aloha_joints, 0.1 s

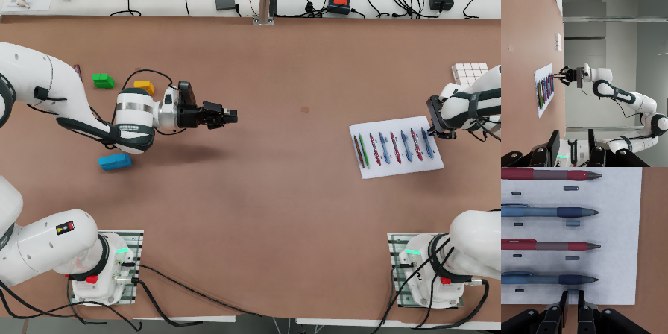R joints -24 14 10 -145 -4 160 -108, 441 -624 29, -1 2 -100, 99 13 -1, 15. L joints 26 34 -46 -135 -97 117 74, 412 107 195, -1 -100 0, 0 0 100, 36. Camera -38 56 1038, 32 0 -95, 0 -100 0
[0.453, 0.589, -0.801, -2.358, -1.685, 2.035, 1.298, 0.40, -0.419, 0.251, 0.180, -2.539, -0.075, 2.786, -1.884, 0.17]

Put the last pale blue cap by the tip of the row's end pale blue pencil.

[0.453, 0.589, -0.801, -2.358, -1.685, 2.035, 1.298, 0.40, -0.395, 0.249, 0.157, -2.555, -0.107, 2.809, -1.849, 0.00]
